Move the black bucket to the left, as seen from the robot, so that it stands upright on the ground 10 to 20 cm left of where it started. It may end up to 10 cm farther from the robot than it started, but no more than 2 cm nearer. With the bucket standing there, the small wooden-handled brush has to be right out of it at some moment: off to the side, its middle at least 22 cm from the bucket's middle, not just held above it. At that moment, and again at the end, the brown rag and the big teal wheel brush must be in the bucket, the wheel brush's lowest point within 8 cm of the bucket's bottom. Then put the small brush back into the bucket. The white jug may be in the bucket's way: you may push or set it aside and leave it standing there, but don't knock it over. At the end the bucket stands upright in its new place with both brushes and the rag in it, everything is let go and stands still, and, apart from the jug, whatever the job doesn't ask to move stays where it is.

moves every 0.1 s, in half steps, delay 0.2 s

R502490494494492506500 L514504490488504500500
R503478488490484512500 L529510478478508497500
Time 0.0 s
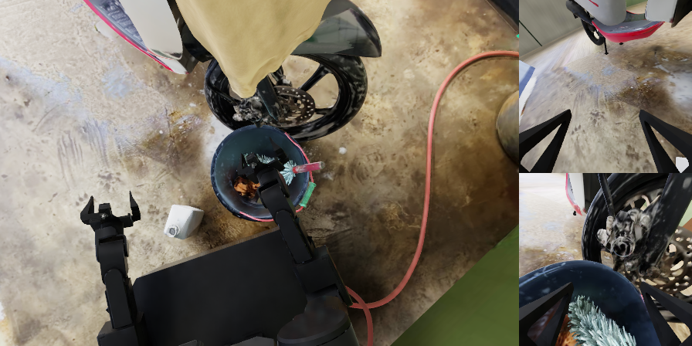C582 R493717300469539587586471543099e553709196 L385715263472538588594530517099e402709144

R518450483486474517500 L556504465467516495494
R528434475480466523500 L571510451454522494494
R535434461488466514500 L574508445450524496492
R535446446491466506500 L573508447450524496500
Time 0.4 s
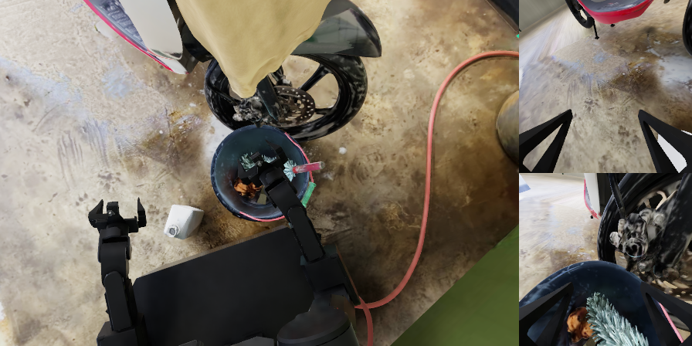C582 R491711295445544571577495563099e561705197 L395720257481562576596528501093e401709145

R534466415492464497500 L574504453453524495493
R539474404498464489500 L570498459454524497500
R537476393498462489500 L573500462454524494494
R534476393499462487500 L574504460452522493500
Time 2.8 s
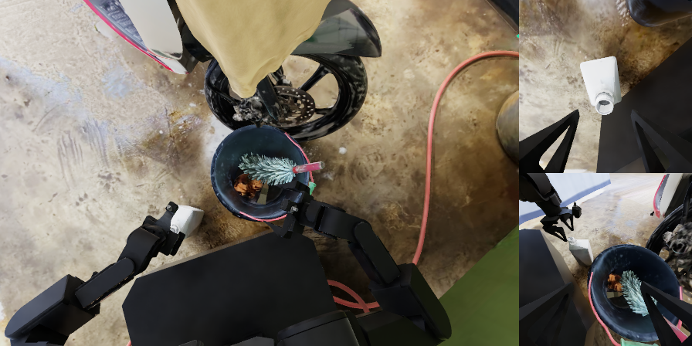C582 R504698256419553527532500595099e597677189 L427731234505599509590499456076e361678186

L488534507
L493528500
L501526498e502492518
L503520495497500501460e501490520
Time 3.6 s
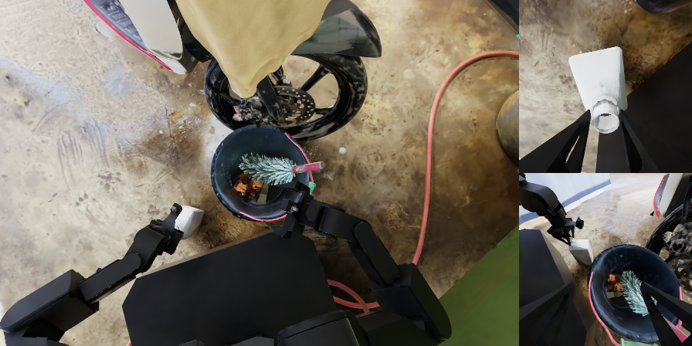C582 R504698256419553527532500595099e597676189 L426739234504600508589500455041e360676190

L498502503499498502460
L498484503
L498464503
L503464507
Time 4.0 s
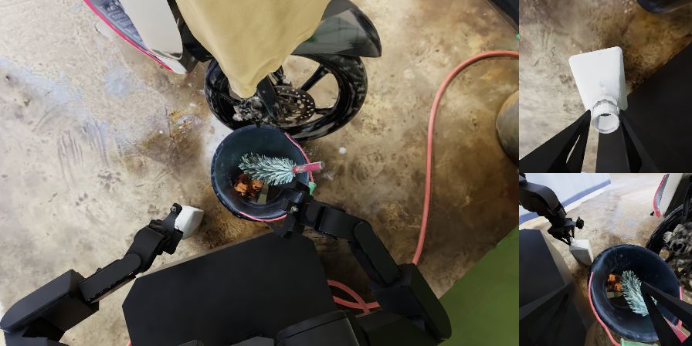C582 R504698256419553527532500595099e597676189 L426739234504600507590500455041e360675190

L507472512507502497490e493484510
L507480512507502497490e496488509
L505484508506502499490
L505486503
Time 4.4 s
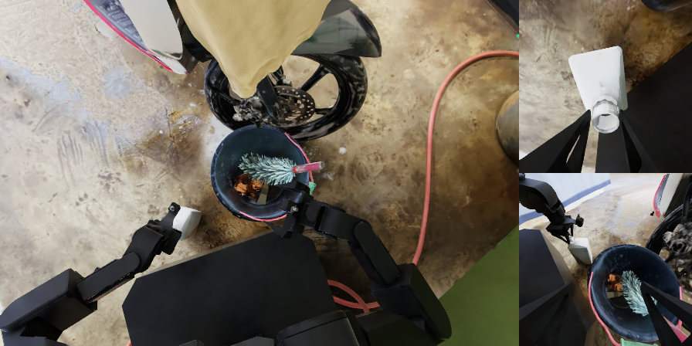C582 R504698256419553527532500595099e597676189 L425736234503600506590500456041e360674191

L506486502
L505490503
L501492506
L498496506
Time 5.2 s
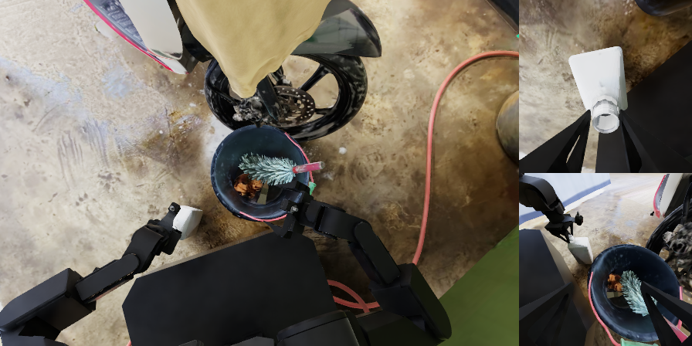C582 R504698256419553527532500595099e597676189 L426735234503600507590500456041e359673191

L474498492
L441498481
L418498472e446442451
L399498465e441432437
L393498463
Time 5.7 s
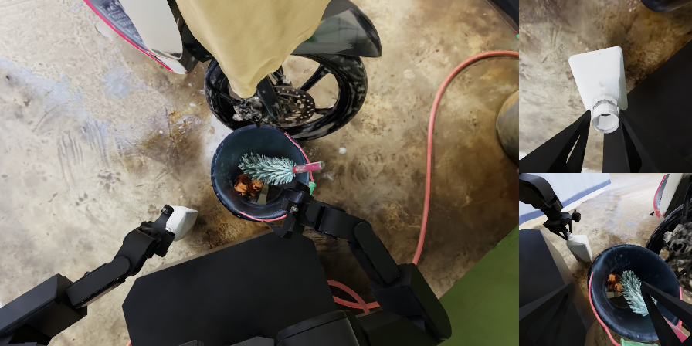C582 R504698256419553527532500595099e597676189 L417734231505600509590499456041e353668185

L422508470
L445518481
L477528492
L495532492
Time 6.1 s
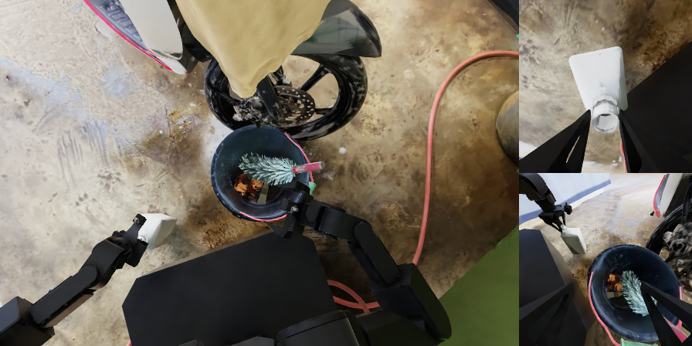C582 R504698256419553527532500595099e597676189 L400734226502600509589502455041e345658175

L501530491
L504528486494500498490
L509522487495500497490
L510518488
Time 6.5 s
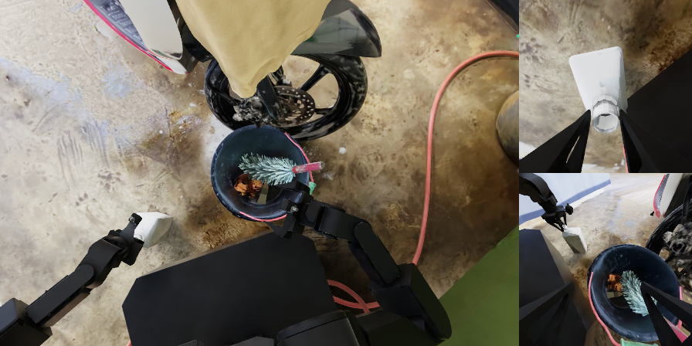C582 R504698256419553527532500595099e597676189 L398737227502599510590503456041e345657174

L510518488494500498532
L509516489494500498532
L510518488495500497528
L506516487496500499508
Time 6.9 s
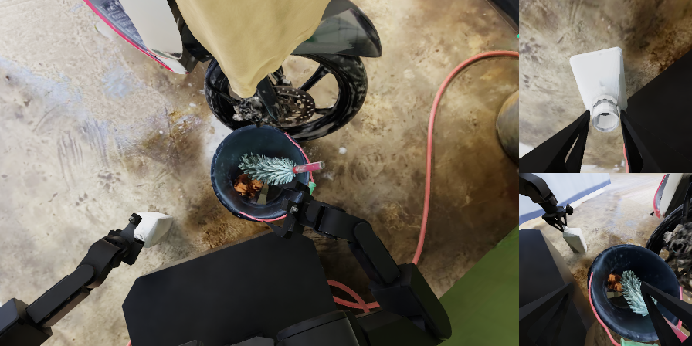C582 R504698256419553527532500595099e597676189 L398737227502599510590502456064e345657174

L502512487
L500508493
L501506496
L499504497
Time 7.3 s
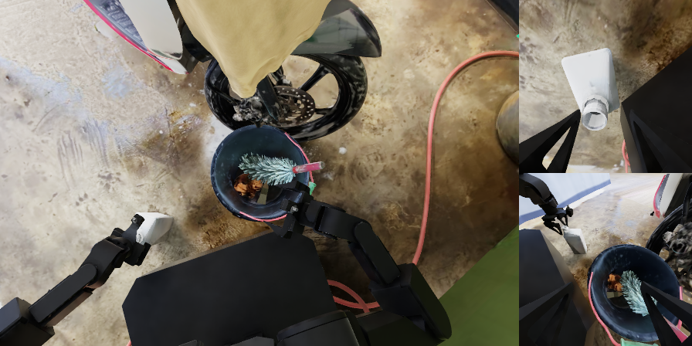C582 R504698256419553527532500595099e597676189 L399738226503600509590501455072e345658174

hold
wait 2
L501468496
L499436494
L527422517509496494500
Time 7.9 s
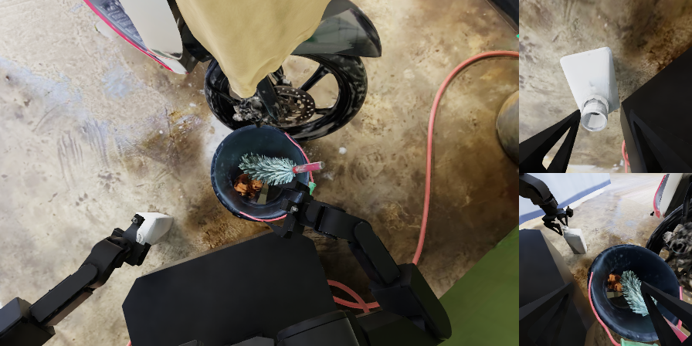C582 R504698256419553527532500595099e597676189 L399738225502600507590501456072e345658174

L540424548518486495500
L577452572523480491500
L615476587528480487500
L627488588526480486495
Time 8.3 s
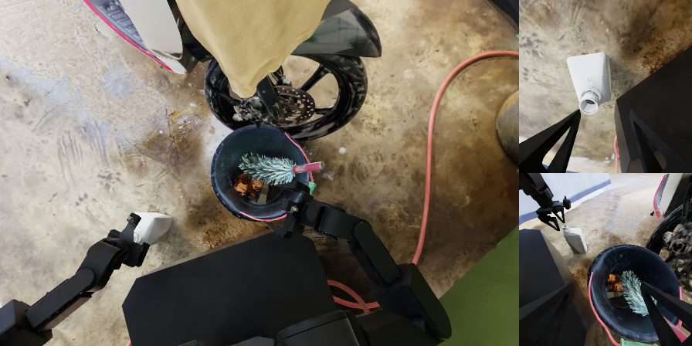C582 R504698256419553527532500595099e597676189 L405728230503599513594501467072e348661178

L618498575520478487495
L609502574519474489495
L604506578519472489500
L608506576519476489500
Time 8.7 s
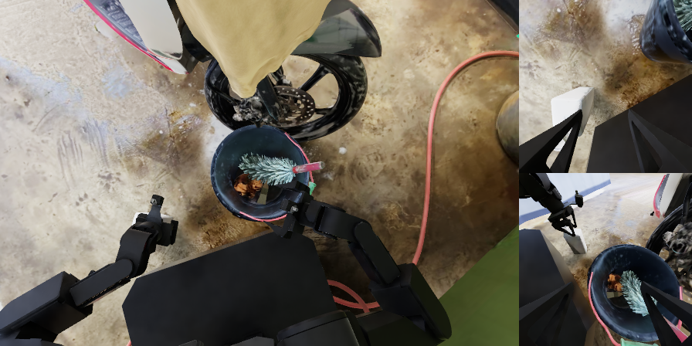C582 R504698256419553527532500595099e597676189 L429726248507594532599498485066e364676194

L604508575520474491500
L589506568517476492500
L579508559512480493500
L545508541509484497495
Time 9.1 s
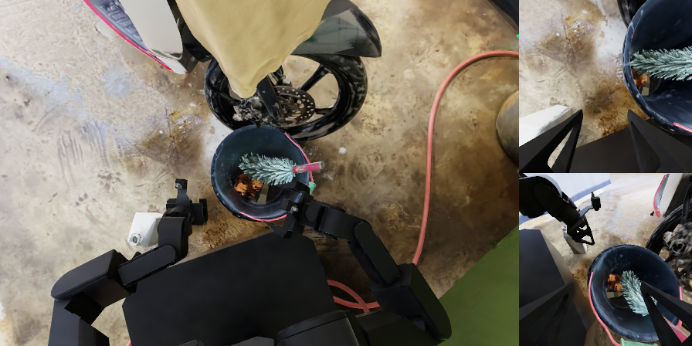C582 R504698256419553527532500595099e597676189 L453726264508588547599490503065e386688206

L525504531507488500495e544522502
L503502514503494499500
L495508504
L492500505
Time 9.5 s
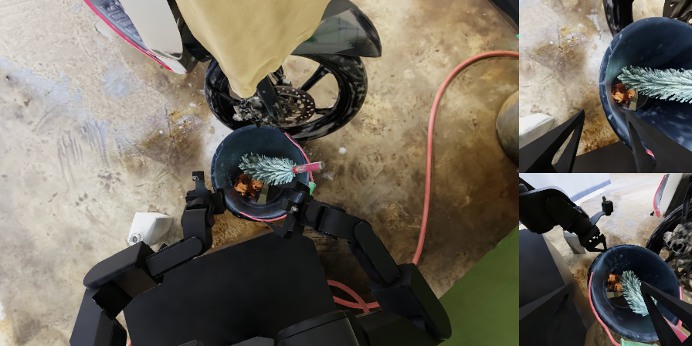C582 R504698256419553527532500595099e597676189 L459727268506586552599488509060e395692209

L491498506
L492498505
L492498505
L493500503
L493498503
L496498502
hold
L497524522
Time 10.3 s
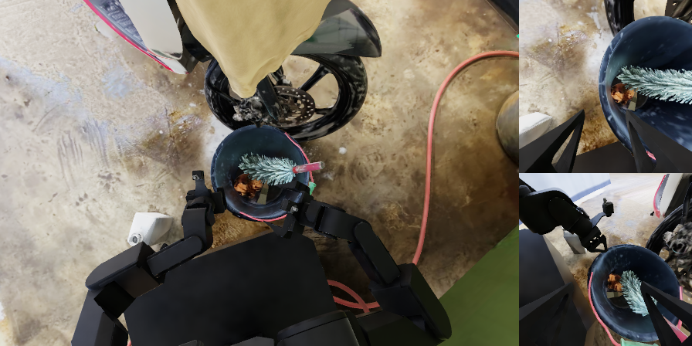C582 R504698256419553527532500595099e597676189 L459727268506586551599487509060e396693208

L499552542
L492570542498494503500
L503572528494496501500
L508552517
L500536512
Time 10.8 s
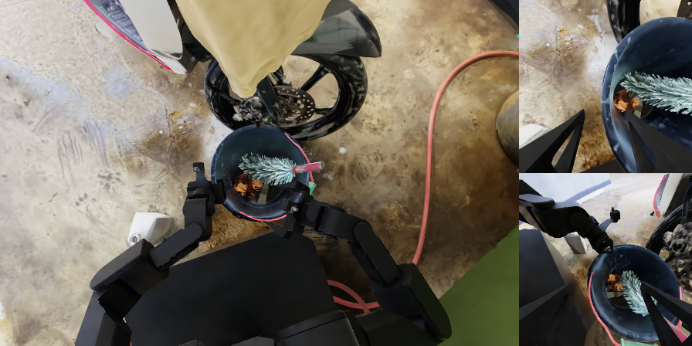C582 R504698256419553527532500595099e597676189 L458738278506585552599488508060e399695207

L502518504498498499460
L507508497498500499460
L510504495498500499460
L506504494498500499476
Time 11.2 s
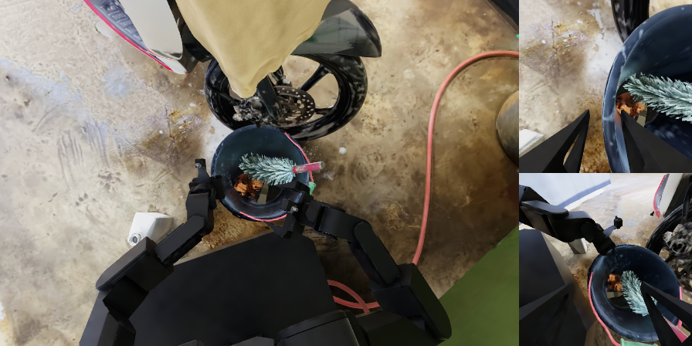C582 R504698256419553527532500595099e597676189 L458741279505585552599488509025e401696206

L500506493499500502484
L500506493499500502484
L500506493499502502484
L500506493
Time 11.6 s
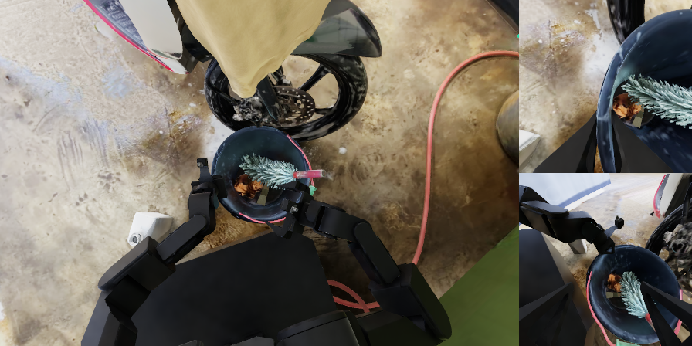C582 R504698256419553527532500595099e597676189 L459740280506585552599487510017e402696207

L500506493
L499506494
L499506494
L499504494
L499506494
L499506494
L499506494
L496494495
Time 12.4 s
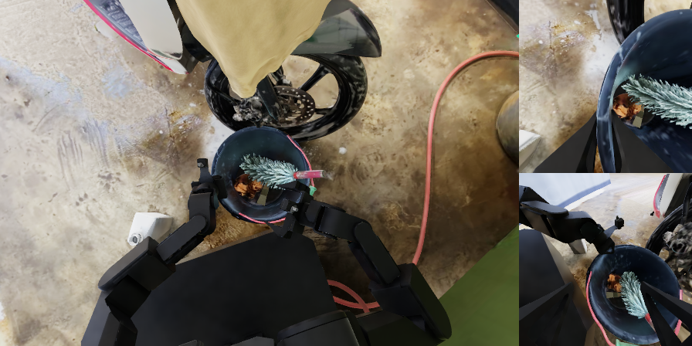C582 R504698256419553527532500595099e597676189 L459740280506585552599488510017e402696207

L494482494
L481476492500496500490
L473470497503492499490
L457472500504492498490
L441476502506494499490
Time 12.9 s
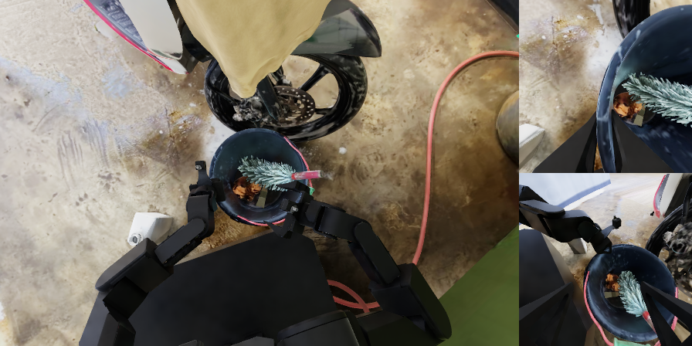C582 R504698256419553527532500595099e597676189 L456739275504587549599489512017e398696205

L422478506506496499490
L411478511506498499490
L406476523506502499490
L405476529507506500490
